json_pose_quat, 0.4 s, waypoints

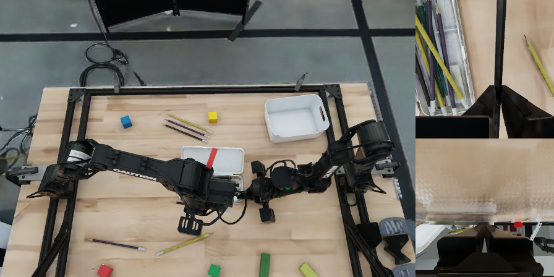R -35 -107 21, -8 87 -49, -100 -9 0, 0. L -82 23 112, -2 -9 -100, -98 21 0, 5. Camera -302 -3 1035, 42 0 -91, -2 -100 -1
{"right": {"position": [-0.035, -0.107, 0.021], "rotation": [0.341, -0.638, 0.581, 0.373], "gripper": 0.000}, "left": {"position": [-0.082, 0.023, 0.112], "rotation": [0.036, 0.628, -0.777, 0.028], "gripper": 0.005}}

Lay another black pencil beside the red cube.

{"right": {"position": [-0.035, -0.110, 0.017], "rotation": [0.331, -0.644, 0.587, 0.362]}, "left": {"position": [-0.179, 0.155, 0.074], "rotation": [0.014, 0.635, -0.773, 0.004], "gripper": 0.000}}
